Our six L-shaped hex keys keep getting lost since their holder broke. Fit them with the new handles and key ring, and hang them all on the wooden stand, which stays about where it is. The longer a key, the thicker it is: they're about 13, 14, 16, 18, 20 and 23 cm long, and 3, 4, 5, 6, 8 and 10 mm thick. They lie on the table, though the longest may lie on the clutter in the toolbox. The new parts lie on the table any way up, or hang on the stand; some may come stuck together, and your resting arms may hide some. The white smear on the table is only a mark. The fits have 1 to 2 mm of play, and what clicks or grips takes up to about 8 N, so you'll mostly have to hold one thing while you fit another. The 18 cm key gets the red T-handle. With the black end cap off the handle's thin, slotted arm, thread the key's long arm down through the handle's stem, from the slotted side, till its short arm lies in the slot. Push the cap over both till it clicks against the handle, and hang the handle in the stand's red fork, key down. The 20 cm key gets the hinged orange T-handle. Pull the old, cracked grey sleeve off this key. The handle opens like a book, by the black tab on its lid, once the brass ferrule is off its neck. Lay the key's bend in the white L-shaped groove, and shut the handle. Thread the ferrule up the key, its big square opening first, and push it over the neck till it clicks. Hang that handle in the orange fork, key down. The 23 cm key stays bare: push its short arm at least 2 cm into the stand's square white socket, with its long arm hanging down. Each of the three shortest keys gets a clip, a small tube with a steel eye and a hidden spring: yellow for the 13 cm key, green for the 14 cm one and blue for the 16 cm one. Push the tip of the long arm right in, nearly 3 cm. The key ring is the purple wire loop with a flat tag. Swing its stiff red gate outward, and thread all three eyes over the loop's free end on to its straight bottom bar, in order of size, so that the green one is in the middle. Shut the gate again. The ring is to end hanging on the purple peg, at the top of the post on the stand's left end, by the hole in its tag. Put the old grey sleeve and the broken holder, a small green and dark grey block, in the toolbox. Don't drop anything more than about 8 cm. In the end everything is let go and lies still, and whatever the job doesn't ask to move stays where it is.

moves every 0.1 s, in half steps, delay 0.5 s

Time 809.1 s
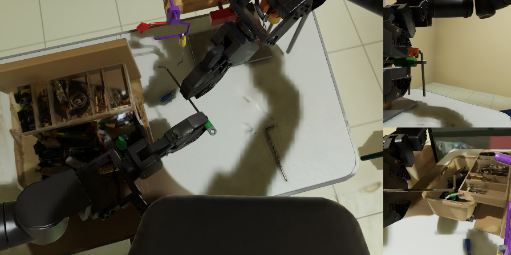C577 R504645301439564454556576532004e603587296 L513644288582508556497599490015e394593221

R509500486
R506500487
R506500487
R507500485e507486498
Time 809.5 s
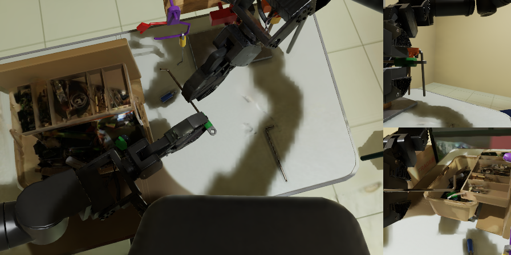C577 R505645300439564454556576532004e604585296 L513644288582508556497599490015e394593221

R509500486e509486497
R506500489
R506500487
R509500486
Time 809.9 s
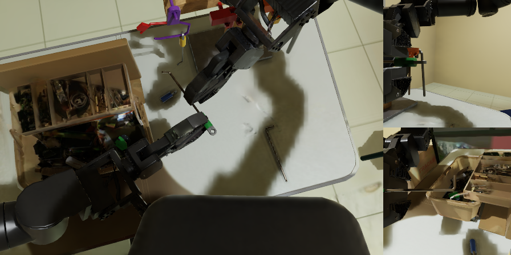C577 R506645298439564454556576532004e606585295 L513644288582508557497599490015e394593221

R510500482
R507500483
R507502485 L496502505
R500500500500500500497 L496502505
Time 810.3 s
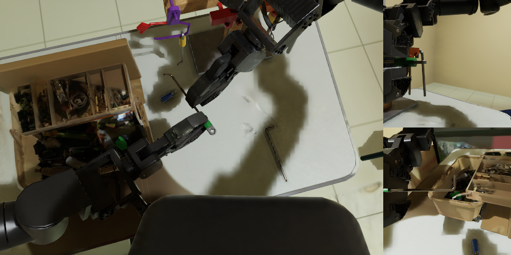C577 R507645297439564454556576532004e607583294 L513644288582508557497599490015e394593221

L496502505
L496502505
R501500496 L497502503
R501500496 L497502503
